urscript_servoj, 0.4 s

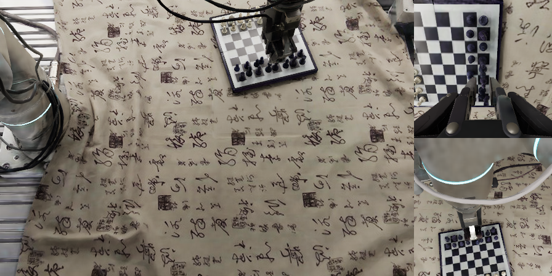R joints 20 -22 8 124 -5 55 17, 499 141 79, 0 0 -100, 24 -97 0, 18. Camera 357 -353 836, -1 37 -93, 100 -1 -1
servoj([0.3485, -0.3815, 0.1360, 2.1560, -0.0877, 0.9531, 0.2898])
rq_move(207)

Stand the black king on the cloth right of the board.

servoj([0.3521, -0.4178, 0.1307, 2.1674, -0.0987, 1.0023, 0.2983])
